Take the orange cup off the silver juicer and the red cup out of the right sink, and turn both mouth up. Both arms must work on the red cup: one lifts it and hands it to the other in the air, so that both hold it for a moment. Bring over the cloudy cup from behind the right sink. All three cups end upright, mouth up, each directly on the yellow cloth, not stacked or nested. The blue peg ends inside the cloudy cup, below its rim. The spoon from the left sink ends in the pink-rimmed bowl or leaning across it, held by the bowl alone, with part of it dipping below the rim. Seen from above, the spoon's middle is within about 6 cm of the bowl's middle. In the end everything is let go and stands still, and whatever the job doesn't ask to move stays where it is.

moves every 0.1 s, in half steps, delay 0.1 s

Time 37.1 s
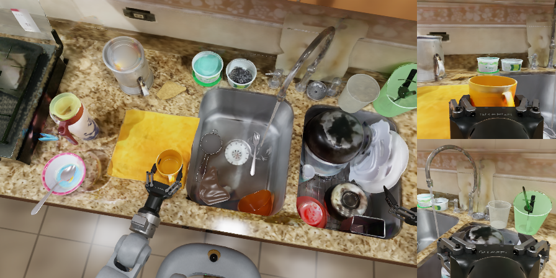C571 R637711295479531593597497523102e602724160 L471746316532513594595501468075e409717164

L500510500
L500510502
L500510502500502500490
L500508502
L498504502
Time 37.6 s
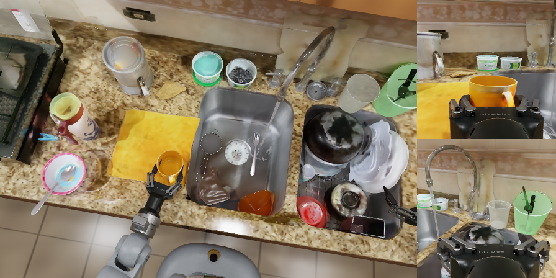C571 R637711295479531593597497523102e602724160 L471748316533513594594500467075e409717165

L498504502
L498504502
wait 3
L498502500498500500527
L498502500498500500527
L500500500500500500523
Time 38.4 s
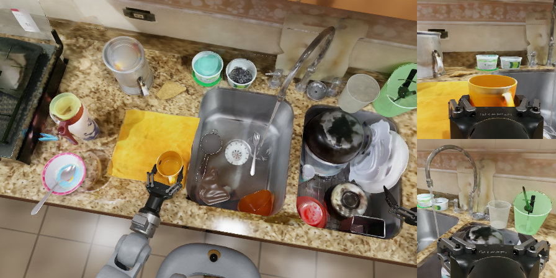C571 R637711295479531593597497523102e602724160 L471748316533514593594500467097e408717165

L502496500502500500508
hold
hold
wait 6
L498484498e499494494
L495442491e494482485
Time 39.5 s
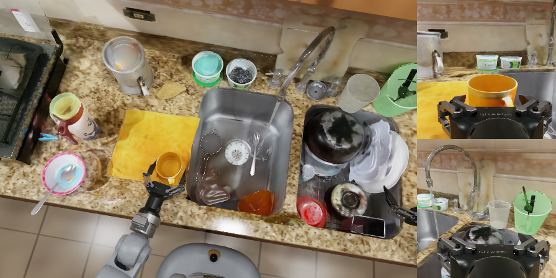C571 R637711295479531593597497523102e602724160 L471747316533514593594501467100e408716164

L493396483500498500500e486466474
L500366476e482458472
L506368473e482458474
L507406479e487470484
L504456489e493486493
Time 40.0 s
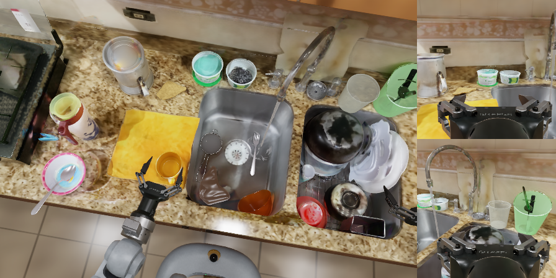C571 R637711295479531593597497523102e602724160 L471721310532513594595500468100e405709159

L502490498
hold
hold
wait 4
R500500502e504496499
R501496506498498498500e518486497
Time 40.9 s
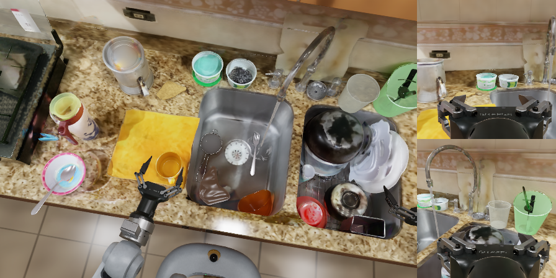C571 R637711295479530593597497523102e604722159 L471720310532514594595500468100e405708159

R504494512496494499500e536470497
R505492521495492497500e554454496
R508492527493492495500e566438496
R505492534489490496500e577422501
R506494542487490496500e584408510
